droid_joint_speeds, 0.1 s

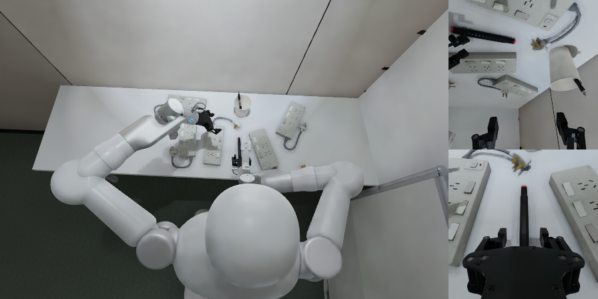R joints 81 23 -112 -117 117 -16 -79, 406 -4 58, 70 9 -71, 12 -99 -1, 44. L joints -119 52 116 -97 96 -41 30, 487 128 243, 30 -55 -78, 88 48 0, 71. Camera 42 57 1132, 35 2 -94, 10 -99 2

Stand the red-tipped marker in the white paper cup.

[-0.01, -0.02, -0.03, 0.06, 0.00, 0.00, 0.05, 0.40, 0.00, 0.00, 0.00, 0.00, 0.00, 0.00, 0.00, 0.00]
